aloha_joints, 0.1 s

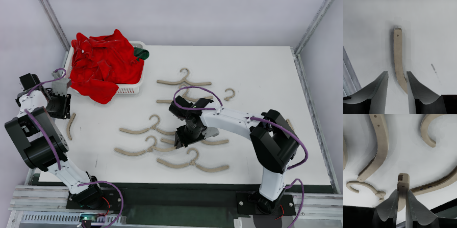R joints 50 106 74 -53 -6 117, 201 7 50, -4 13 -99, -92 -39 -1, 11. L joints 33 99 67 -37 20 40, 324 474 62, 46 -9 -88, -20 -98 0, 25. Camera -156 15 947, 48 2 -87, 3 -100 -1
[0.572, 1.720, 1.165, -0.641, 0.344, 0.703, 0.28, 0.871, 1.857, 1.299, -0.929, -0.100, 2.038, 0.12]

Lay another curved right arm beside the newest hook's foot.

[0.572, 1.720, 1.165, -0.641, 0.344, 0.703, 0.26, 0.873, 1.887, 1.256, -0.879, -0.104, 2.032, 0.00]
